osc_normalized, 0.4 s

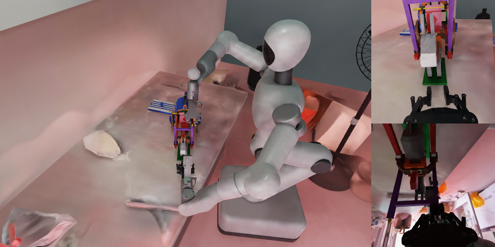R 413 99 228, -3 48 -87, -100 -8 0, 10. L 436 222 63, 15 -96 -24, -99 -15 -3, 24. Camera 349 975 1016, 8 -74 -66, -99 -11 0

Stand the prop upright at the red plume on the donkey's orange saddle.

[0.001, -0.007, -0.053, 0.010, -0.002, 0.001, 1.00, 0.000, 0.000, 0.000, 0.000, 0.000, 0.000, 0.33]
